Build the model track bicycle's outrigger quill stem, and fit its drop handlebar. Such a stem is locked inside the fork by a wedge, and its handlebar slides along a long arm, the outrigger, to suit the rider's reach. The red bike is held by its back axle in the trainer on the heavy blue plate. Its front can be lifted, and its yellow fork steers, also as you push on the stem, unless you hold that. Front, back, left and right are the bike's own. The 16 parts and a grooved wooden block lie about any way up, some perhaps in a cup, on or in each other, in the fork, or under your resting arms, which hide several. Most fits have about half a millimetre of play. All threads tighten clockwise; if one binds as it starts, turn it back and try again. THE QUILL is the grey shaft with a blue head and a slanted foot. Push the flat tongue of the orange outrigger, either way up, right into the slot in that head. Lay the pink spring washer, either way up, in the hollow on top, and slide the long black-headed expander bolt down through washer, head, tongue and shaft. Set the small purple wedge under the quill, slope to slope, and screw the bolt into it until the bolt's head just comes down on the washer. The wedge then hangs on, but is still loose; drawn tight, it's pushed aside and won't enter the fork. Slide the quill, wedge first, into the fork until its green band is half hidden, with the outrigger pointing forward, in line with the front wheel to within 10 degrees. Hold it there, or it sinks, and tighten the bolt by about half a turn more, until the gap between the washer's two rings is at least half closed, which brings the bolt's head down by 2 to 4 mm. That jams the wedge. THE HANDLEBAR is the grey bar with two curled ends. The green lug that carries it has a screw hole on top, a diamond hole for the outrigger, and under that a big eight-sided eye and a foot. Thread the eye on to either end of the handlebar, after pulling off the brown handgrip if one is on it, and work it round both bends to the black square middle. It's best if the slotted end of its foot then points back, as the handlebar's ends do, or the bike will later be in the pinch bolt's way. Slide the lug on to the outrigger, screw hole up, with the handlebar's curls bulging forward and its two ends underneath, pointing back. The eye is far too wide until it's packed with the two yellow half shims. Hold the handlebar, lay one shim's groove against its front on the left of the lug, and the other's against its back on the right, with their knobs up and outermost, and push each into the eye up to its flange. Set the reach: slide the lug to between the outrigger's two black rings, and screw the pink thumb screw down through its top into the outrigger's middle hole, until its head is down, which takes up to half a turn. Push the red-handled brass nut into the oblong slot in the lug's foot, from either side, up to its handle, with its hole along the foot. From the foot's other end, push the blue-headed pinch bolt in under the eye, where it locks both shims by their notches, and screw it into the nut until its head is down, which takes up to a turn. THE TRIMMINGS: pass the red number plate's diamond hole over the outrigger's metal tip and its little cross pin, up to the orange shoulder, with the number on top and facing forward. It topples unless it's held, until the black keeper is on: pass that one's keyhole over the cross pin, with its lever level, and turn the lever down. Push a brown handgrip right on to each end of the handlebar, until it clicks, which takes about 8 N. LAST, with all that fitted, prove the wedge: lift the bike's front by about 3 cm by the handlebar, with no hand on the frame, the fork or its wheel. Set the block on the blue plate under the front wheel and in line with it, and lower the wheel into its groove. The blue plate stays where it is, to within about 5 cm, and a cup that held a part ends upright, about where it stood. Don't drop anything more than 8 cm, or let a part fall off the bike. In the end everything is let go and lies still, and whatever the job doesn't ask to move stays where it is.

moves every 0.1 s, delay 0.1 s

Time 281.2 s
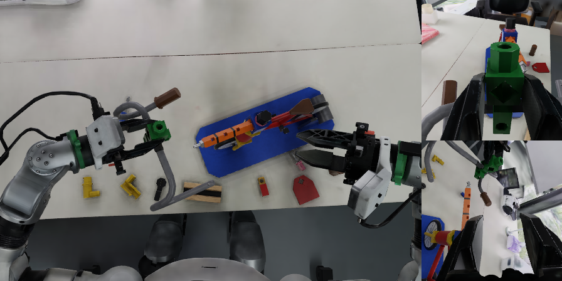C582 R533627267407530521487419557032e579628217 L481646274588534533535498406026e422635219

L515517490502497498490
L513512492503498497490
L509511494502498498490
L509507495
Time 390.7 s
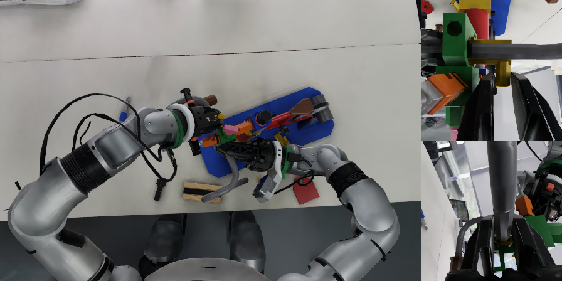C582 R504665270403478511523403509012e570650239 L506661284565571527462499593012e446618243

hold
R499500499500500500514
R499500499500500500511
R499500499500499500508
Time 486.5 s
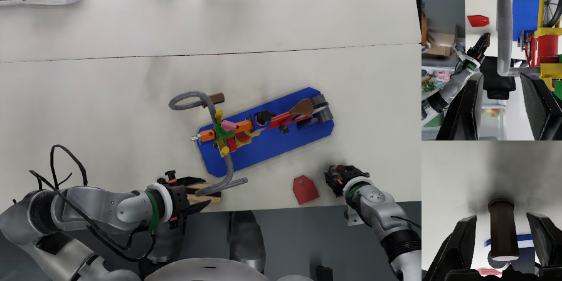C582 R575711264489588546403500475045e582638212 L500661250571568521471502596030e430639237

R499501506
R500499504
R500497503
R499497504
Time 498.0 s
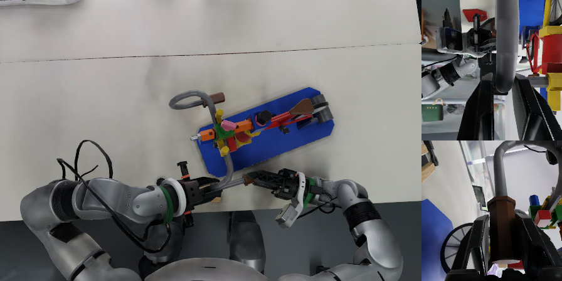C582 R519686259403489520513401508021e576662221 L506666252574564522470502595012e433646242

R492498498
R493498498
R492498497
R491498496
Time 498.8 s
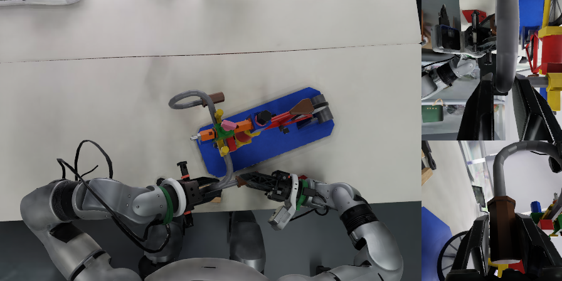C582 R516685258403489521512401507021e577663220 L506666252574564522470502595012e433646242

R491498496
R493498497
R495498498
R496498498
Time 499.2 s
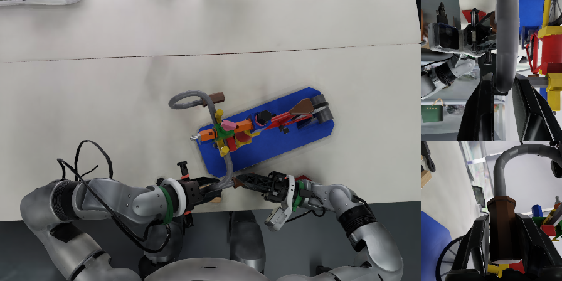C582 R514685257403490521512401507021e577663220 L506666252574564522470502595012e433646242

R497498498
R497498498
R497499498
R497499498
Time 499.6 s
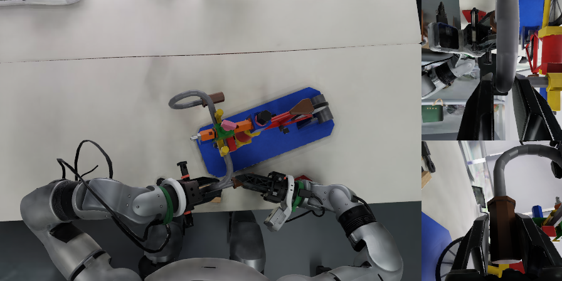C582 R514685257403489521512401507021e577663220 L506666252574564522470502595012e433646242

R498499499
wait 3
R499499499 L500499500
R497499499500499501490
R496499498 L501499500
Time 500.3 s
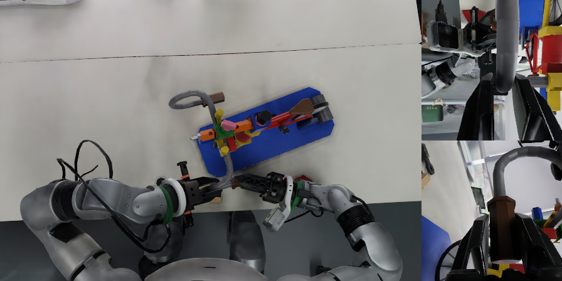C582 R513685257403489521513401508021e577663220 L506666252574564522470502595012e433646242

R496499498
R497499498
R497499498 L501499500501500499490
R497499498
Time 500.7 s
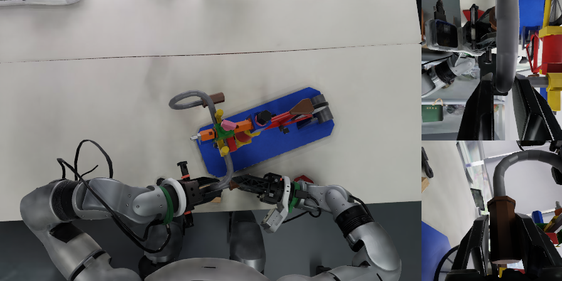C582 R512684256403488520514401508021e576664220 L506666252574564522470502595012e434645242

R496499499500499501490
R496499499
R496499498 L501499500
R495498497 L501498501
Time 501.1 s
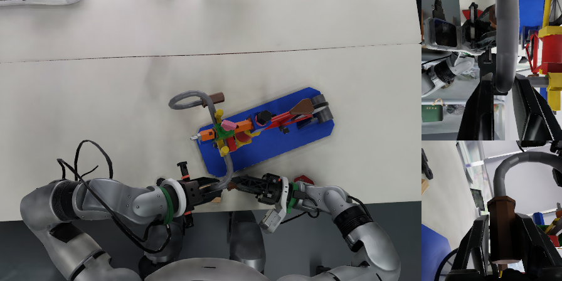C582 R511684256403488520514401508021e576664220 L506666252574564522470502595012e433645242

R494497497 L502498501
R495497497 L502498501
R496496497 L502498501e502505501
R497496497 L502498500e501505501
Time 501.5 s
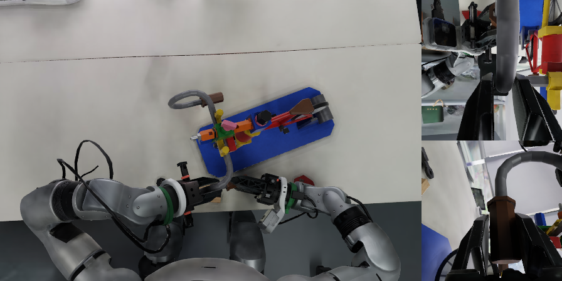C582 R510685256403489521513401508021e576664220 L506666252573564523470501595012e434645242

R497497497 L501498500
R497497496
R497497497
R497497497 L502499500
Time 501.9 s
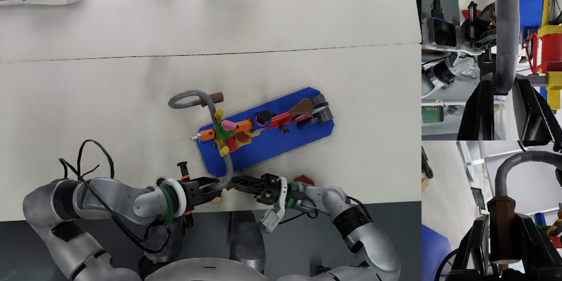C582 R510685256403489521513401508021e576664219 L506666252573564523470501595012e434646242

R497497497 L502499500
R497497497 L502499500
R497497497
R496496496500498502490 L501499500
R496496495500497502490 L502498500499500498490
R495496495500497502490 L502498500
R495496495500497502490 L502498501
R495496495500497502490 L502498501
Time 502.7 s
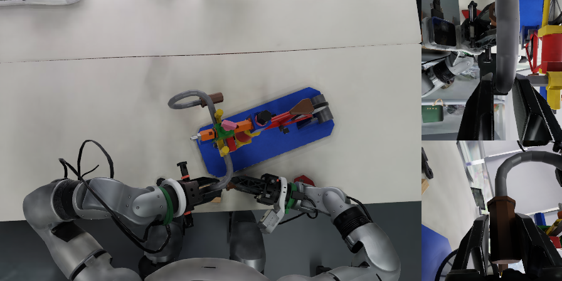C582 R510685256403488521513401508021e576664219 L506666252574564523470501595012e434646242

R495496495500497502490 L502498501
R495496495500497502490 L502498501
R495496495500497502490 L502498501
R495496495500497502490 L502498501
R495496495500497502490 L502498501
R495496495500497502490 L502498501
R495496495500497502490 L502498501
R495496495500497502490 L502498501
R495496495500497502490 L502498501
R495496495500497503490 L502498501
R495495495500497505490 L502498501
R495495495499497506490 L502498501
R496495495499497506490 L502498501
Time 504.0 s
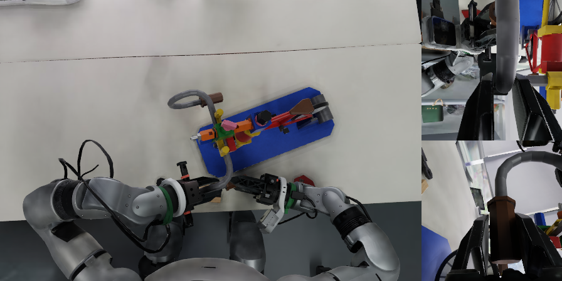C582 R510685256403487521515401508021e576665220 L506666252574564523470501595012e434646242

R496495495499497506490 L502499500
R496495496499498506490
R497496496500498505490
R497496496500498503490
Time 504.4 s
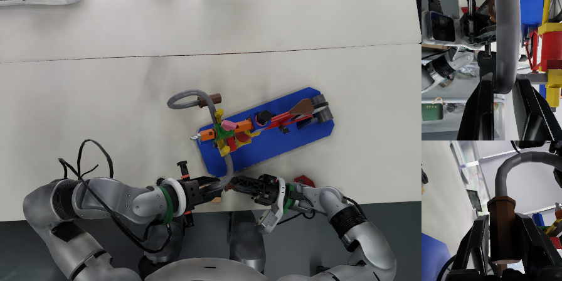C582 R509684256404483521519402509021e575666220 L506665253574563523469502595012e434646242

R497496496500497502490
R497496496500497502490
R497496496500498502490
R497496496500498502490
R497496497500498502490
R498496496500498502490
R497496496500498502490
R497496496500498502490
R499497497500498502490 L499499499
R501497498500498502490 L497498498
R500500500500500500490 L500500500
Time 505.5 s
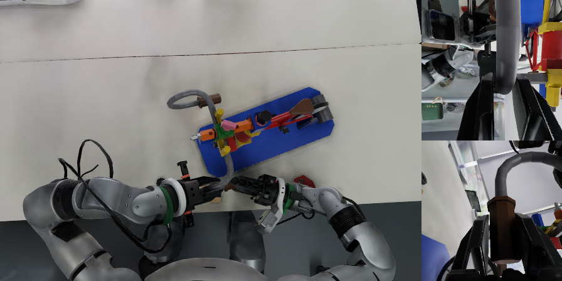C582 R509684255404482521520403510021e575666220 L506665252575563523470502595012e434646242

R500500500500500500490 L500500500
hold
hold
R500500500500500500514
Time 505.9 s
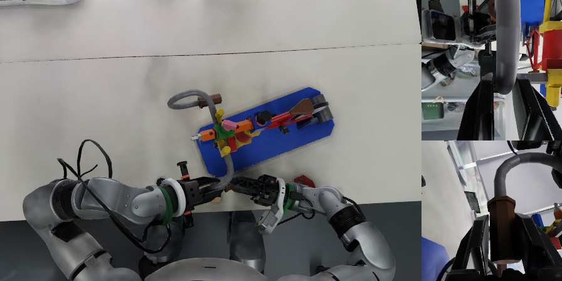C582 R509684255404481520521403510021e575666220 L506665252575562522470502595012e434646242

R500500500500500500512
R500500500500500500509
hold
hold
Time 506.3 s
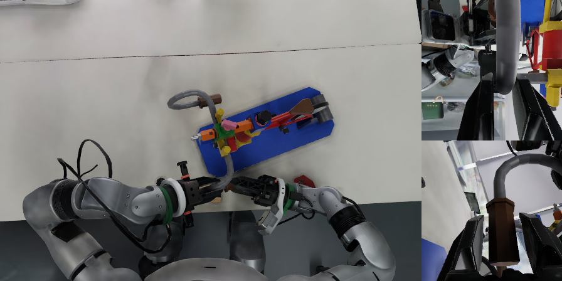C582 R509683255404481520521403510031e575666220 L506665252575562522470502595012e434646242

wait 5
R505501499500500500539
R511502498500500500539
R523506495500500499524
R533510492500500498506
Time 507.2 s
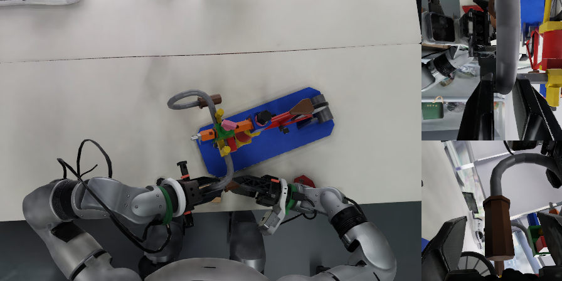C582 R511683255404479520523403510067e576666219 L506665252575563522470502595012e434646242

R540511491498500499500
R541511491497501499500
R533510493497501499500
R521509496491505499500
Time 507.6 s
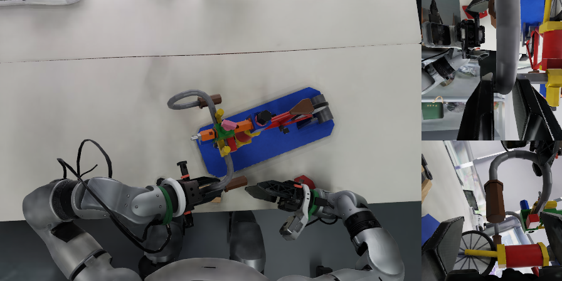C582 R524685252405479522524403511070e577663217 L506665252575563522470502595012e434646242

R513507499486509500500
R510505502482512501500
R508503503482512502500
R509504503481512502500 L498500501500501500490
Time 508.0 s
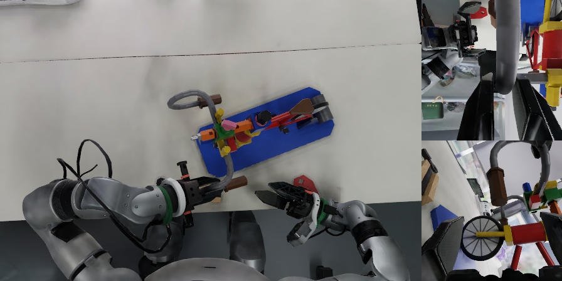C582 R529688252408483534526406523070e579661214 L506665252575563522470502595012e434646242

R510505502480512502500 L497499502499503500490
R510505502480512503500 L495499503499504499490
R510506501480512503500 L495499504499504499490
R511507500480511503500 L495499504500504499490
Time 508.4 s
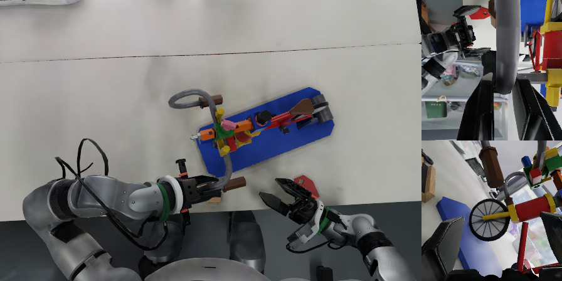C582 R532689253415490551534414539070e580658211 L505664253576562518473504596012e434647242

R512508499480511503500 L495499504500504500490
R512510499480511503500 L495500505500504500490
R512510497479511503500 L495500505499504500490
R513511497479511503500 L495500505499504499490
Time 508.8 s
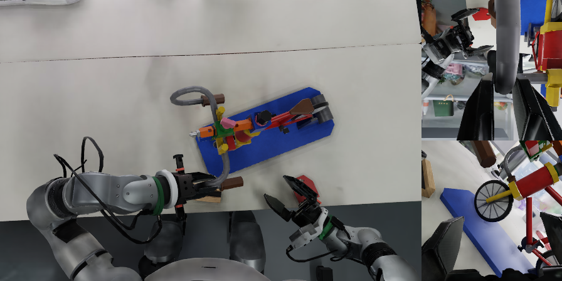C582 R536691253423500564543427552070e582655208 L504664254577562514479505598012e434649242

R514512496479511503500 L495499504499504499490e496499496
R515512495479511504500 L495500504500504500490e494496495
R515512493479510504500 L496500504500504500490
R516512492480510505500 L497501504499505499490
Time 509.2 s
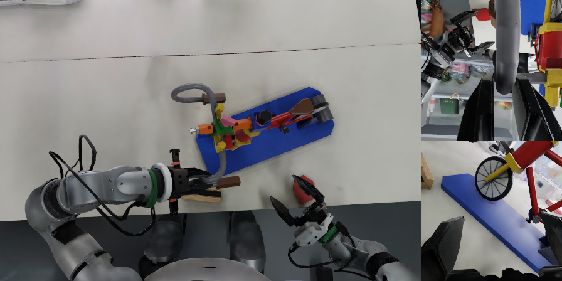C582 R541695253432512572554442561070e582651207 L502664255578562508484507598012e433650241

R516513491480511505500 L496500505499504499490
R517513490479511504500 L497500504e495495495
R517513489479511504500 L499500502e494491495
R518513487480512505500
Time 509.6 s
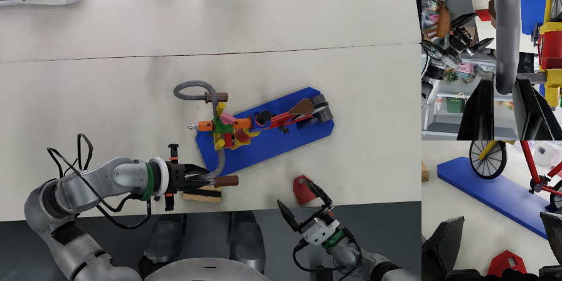C582 R546698251441526577566460564070e583648206 L501664256579561504488509599012e432650240

R518513486480512505500 L502501500
R519513485480512505500
R519513485480513505500
R519512483482513505500
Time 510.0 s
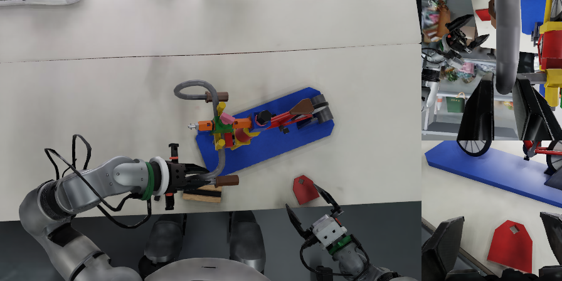C582 R552702248451539578577478560070e583644205 L501664256579561504488509599012e432648239

R517510484484511504500
R514508485487509503500
R512507487489507502500 Le497495497
R509506487491505502500 Le497495497
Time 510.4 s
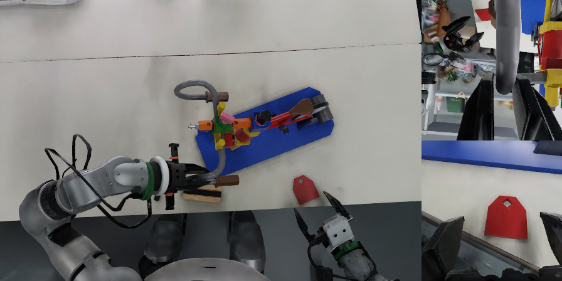C582 R558704245459549577586491551070e583642205 L501664256579561504488509599012e431648239

R509506488492504501500
R508505488492504501500
R508505488492504501500
R508505487492504501500
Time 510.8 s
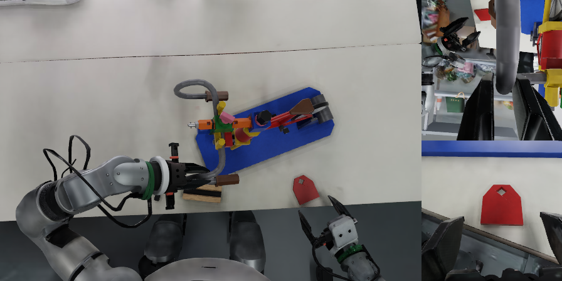C582 R561705243463553576589497545070e583641205 L501664257579561505488508599012e431647239

R506505489494502500500
R503503491496501500500
R501502492
R501502492
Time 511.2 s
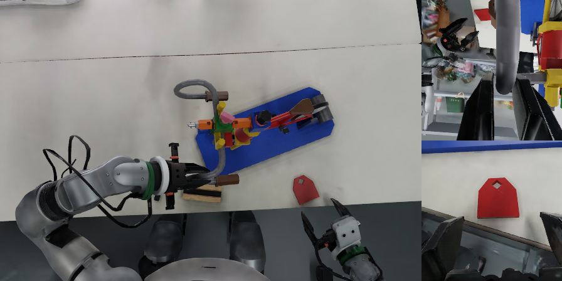C582 R562706242465556575591500542070e582640205 L501664256579561505488508599012e431647239

R501502492
R501503492497499499500
R500502494
R500501496
